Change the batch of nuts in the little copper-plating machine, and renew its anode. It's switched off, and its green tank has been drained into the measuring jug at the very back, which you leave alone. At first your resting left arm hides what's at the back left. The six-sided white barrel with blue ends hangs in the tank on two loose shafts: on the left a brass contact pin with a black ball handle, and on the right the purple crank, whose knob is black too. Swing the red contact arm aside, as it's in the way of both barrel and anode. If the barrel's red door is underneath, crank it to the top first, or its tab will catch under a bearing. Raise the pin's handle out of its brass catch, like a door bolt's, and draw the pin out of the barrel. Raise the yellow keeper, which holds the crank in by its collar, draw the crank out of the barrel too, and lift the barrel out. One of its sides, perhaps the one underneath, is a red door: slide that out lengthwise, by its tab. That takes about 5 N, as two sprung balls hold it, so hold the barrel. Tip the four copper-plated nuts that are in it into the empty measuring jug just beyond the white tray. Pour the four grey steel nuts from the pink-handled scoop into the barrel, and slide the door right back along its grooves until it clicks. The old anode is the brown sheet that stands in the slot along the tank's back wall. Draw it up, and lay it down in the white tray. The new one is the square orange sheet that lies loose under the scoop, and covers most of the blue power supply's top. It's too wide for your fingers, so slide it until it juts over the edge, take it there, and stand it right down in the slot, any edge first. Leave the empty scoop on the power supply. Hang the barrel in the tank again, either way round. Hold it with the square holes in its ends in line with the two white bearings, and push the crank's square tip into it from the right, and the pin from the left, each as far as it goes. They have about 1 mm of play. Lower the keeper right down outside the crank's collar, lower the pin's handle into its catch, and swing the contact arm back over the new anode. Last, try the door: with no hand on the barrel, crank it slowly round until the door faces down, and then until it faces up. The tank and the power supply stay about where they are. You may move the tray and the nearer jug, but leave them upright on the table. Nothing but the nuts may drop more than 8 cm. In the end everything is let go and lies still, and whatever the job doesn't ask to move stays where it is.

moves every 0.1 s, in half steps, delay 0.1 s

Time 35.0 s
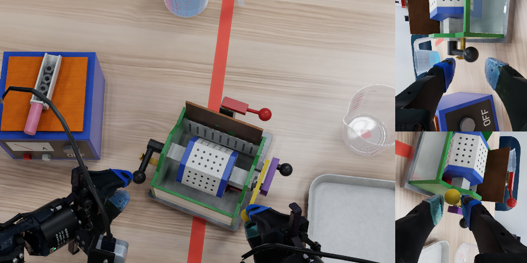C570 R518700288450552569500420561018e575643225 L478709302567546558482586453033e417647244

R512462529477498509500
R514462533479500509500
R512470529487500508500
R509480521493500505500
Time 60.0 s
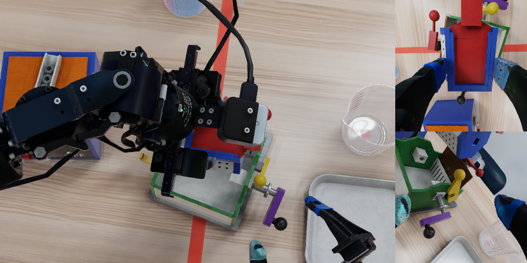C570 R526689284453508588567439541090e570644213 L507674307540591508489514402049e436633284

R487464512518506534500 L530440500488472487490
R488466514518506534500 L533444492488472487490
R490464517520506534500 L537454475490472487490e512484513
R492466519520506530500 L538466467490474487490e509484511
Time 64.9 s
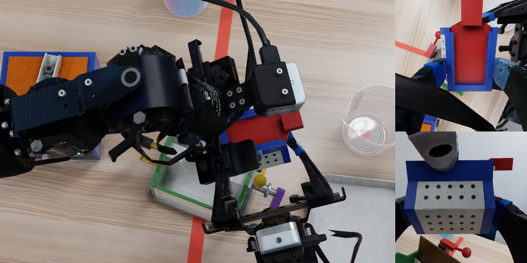C570 R516667301472457586595478521069e553658221 L516661302547587512520502402052e439629287

L500498500500502500510
hold
R491502495 L511496505
R485506494 L521494508500498500500
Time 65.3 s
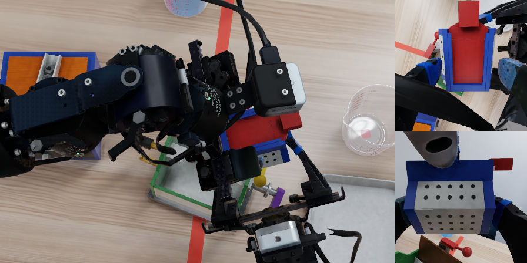C570 R516667301471457586595478521069e552659221 L517661302548587511520502402062e440629288

R483508494498502500490 L523494507
R487504495 L517494506
R489506495 L513496507
R489506495 L513496505
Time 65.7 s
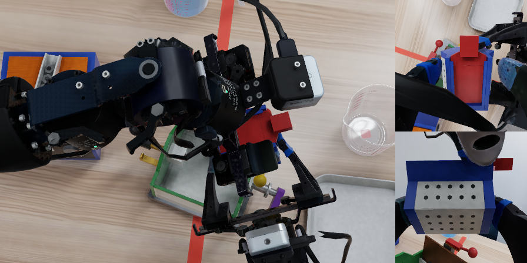C570 R513667301471457586595478521069e551659221 L521659303548587511520502402062e444629289

R487506495 L513496505502498502500
R489506495 L515496504
R494506497 L509498505
R498506496 L502500504
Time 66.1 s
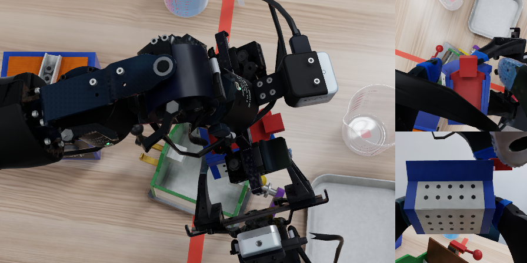C570 R511667300471456585595478521069e550659222 L524658304548587512520502402062e446628290

R498506498 L498502504
R500506498 L496502502
R500504498 L496502502
R500504496 L496502502
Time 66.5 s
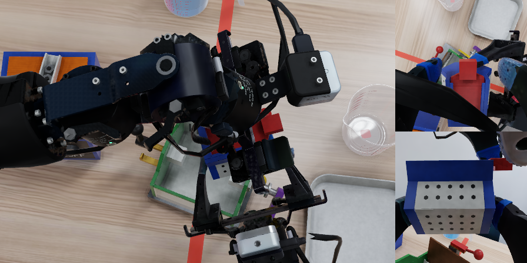C570 R511667300472457586595478521069e550659221 L524658304548587512520502402062e446628290

R500504498
hold
hold
hold
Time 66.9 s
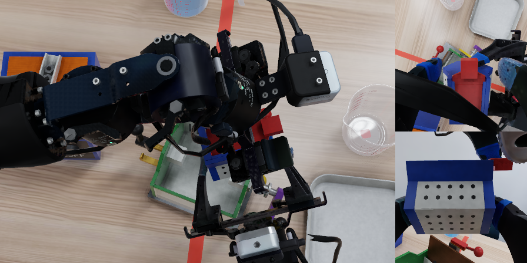C570 R511668300472458586595478520069e550659221 L524658304548587512521502402062e446628290

hold
hold
L498504502498500500475
L498506502496500500475
L498506500496500498460
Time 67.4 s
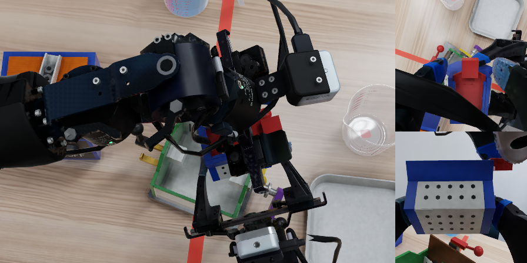C570 R511668300472458586595478520069e550659221 L523659305547587512521502402039e446628290

L500502498498500498462
L500500498498500498476
L498502500500500500484
L498502500500500500484
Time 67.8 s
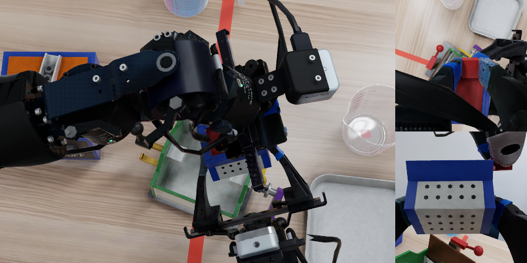C570 R511668300472458586595478520069e550659221 L523659304548587511521501402018e446628290

L498502500500500500484
R496500497502498500490 L504496502502500498490
R491500495502496502490 L510490501
R487500493500494502490 L514490500503502496490
R485498494500494500490 L516488500503502494490
R483500492500492500490 L518486502503502494490
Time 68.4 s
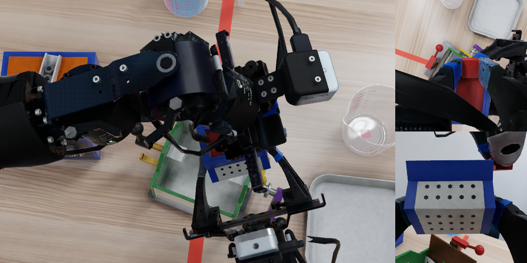C570 R511669300472458586595478520069e549660221 L523659304547587511521501402018e447628290

R479500490500492500490 L522484501503502492490
R477498493502494500490 L522486501503502494490
R481498496502498500490 L518494502502500500490
R490500501502502500490 L513500505
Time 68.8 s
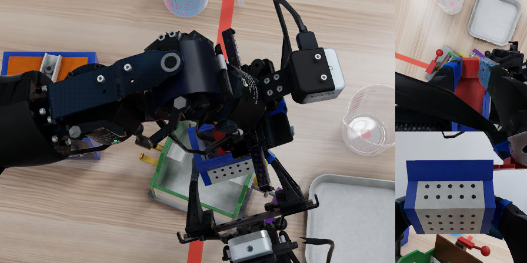C570 R509669299470458586595479522069e549660221 L526658304549586511521501402017e448628290

R488500499502502500490 L515500504500500502490
R490498499 L510498503
R492496497 L508494501
R494496497 L506494499
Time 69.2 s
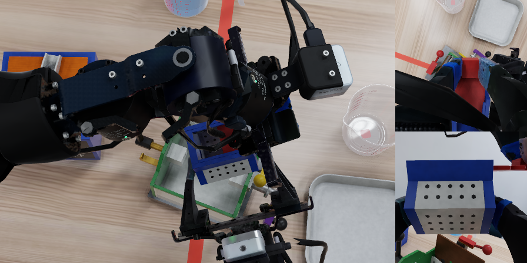C570 R508669299472458586596479521069e547660221 L527658305548587511521501402017e450628291

R494496499 L506494499
R494496499 L506494499
R496496498 L506496499
L504498500
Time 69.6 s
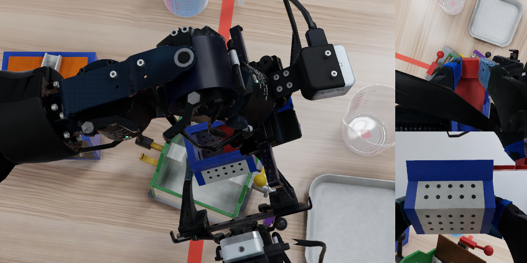C570 R507669299471458586595478521069e547660221 L527658305548587511521501402017e450628291

hold
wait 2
L500500500500500500524
L500500500500500500524
L500500498498500500518
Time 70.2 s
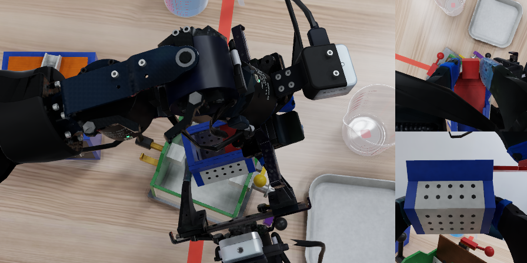C570 R507669299471457586595478522069e547660221 L528658305548587512521501402038e450628291

hold
L478480501500498498500
L458458501503496496500
L466466506504494498500
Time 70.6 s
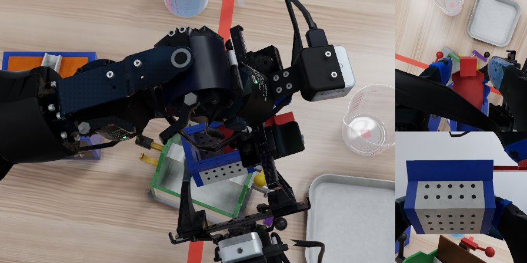C570 R507669299471457586595478522069e548660221 L525654304550586512521502402040e447627290

R524506515491500491490 L456492521505488493500e448492490
R548512530482498484490 L441506527507482487500e426504475
R556512533482498484490 L429512533507480487500
R554502534484502484490 L429518529507480487500
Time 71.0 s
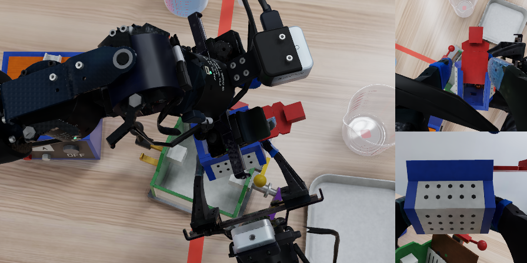C570 R513671303467469589593474525068e554658221 L516652309555580521530505405040e436626287

R548498534482504482490 L425518531508478485500
R544494531484502484490 L427520527507480487500
R544490529484504482490 L424524525507478489494
R544488531481506480490 L424526523507478489494
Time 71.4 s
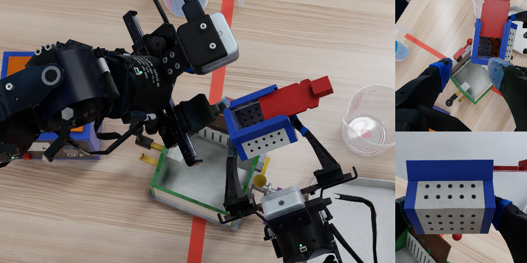C570 R521671309467486593590467528068e562654222 L505654315561571535543507410038e423629278

R540484527486506486490 L430528519505480491500
R539482525486506486490 L429532513507478491500
R542484527482508482490 L429536511509476489500
R537480526486506484490 L432540506503478492500
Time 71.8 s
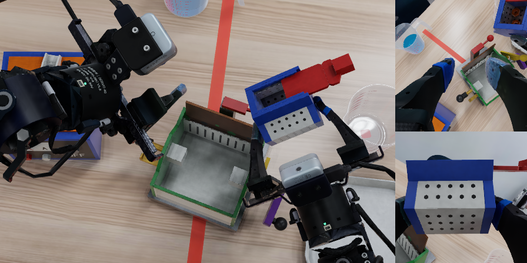C570 R528669313470504595588461529068e568649223 L493658319562561549556508418035e414628267

R537480526488506483490 L434544500503478492500
R541484525483508480490e519482510 L431546498509474491500
R539480521486508484490 L441546493505480495500
R541480521488508483490 L444550487503480496500
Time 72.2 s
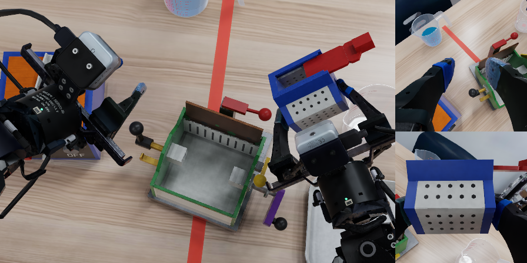C570 R535667318476518595584455530068e572645225 L482664321559552562569508428035e408627258

R545486523484508482490 L438552489507476493500
R543484521488508483490 L442556485502480496500
R551486522489506479490 L442556483503478494500
R563498521485506476490 L440554483507474491500
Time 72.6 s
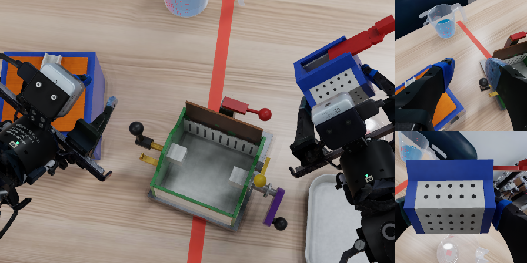C570 R542666321482532593579449533068e576642228 L473670321552541575580508441035e406626253

R559498519489508479490 L451554478502480496500
R564508516491504479490 L455550479501482494500
R570522512491500477490 L452546484507478491500
R576524511493502475490 L451550482503478494500
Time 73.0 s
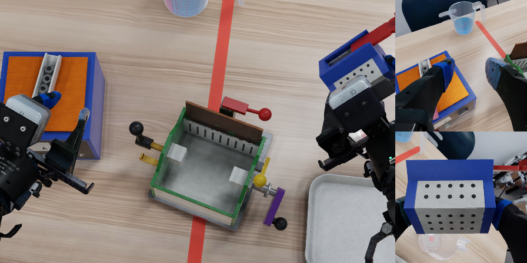C570 R552668323487542590571441538068e578639230 L462678319541533585589507454035e406628249

R569530506497498478490 L457548479503480492500
R567536502502494480490 L455544481507478491500
R568542500500496480490 L458544483505478493500
R550530500501500488490 L474532485502486496500
